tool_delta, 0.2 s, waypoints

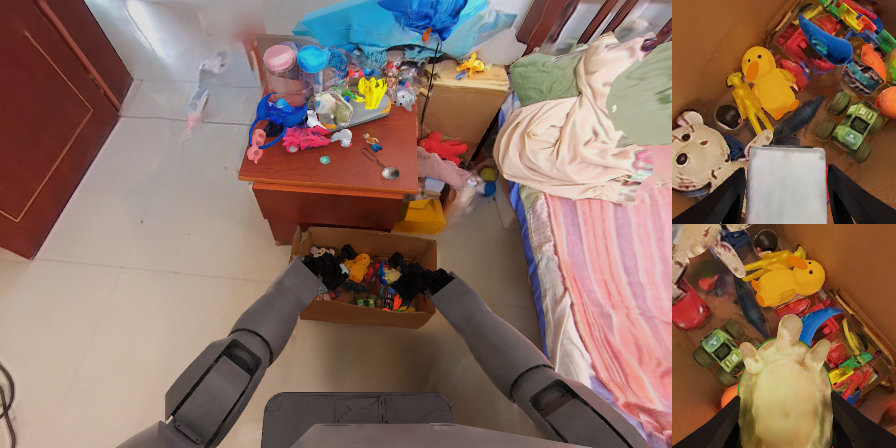R 197 1017 345, -38 85 37, 68 -1 74, 51. L 15 1022 373, 44 85 28, 56 -1 -83, 51. Base. Camera 1244, 0 88 47, 100 0 0

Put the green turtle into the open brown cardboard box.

R497501503500500501460 L498500505500499499458 B500500500
